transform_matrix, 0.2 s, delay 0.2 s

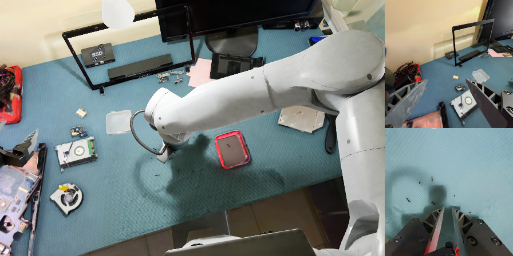R 298 43 33, -2 1 -100, 76 -65 -2, 15. L 360 401 177, 76 -30 -57, -38 -92 -3, 78. Camera 110 29 824, 29 -4 -96, -15 -99 0
right matrix: 0.652 0.758 -0.015 0.298 0.759 -0.652 0.009 0.043 -0.003 -0.018 -1.000 0.033; gripper: 0.015
left matrix: 0.518 -0.384 0.764 0.360 -0.244 -0.923 -0.298 0.401 0.820 -0.032 -0.572 0.177; gripper: 0.078

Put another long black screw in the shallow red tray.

right matrix: 0.608 0.794 0.001 0.305 0.794 -0.608 -0.001 0.078 0.000 0.002 -1.000 0.033
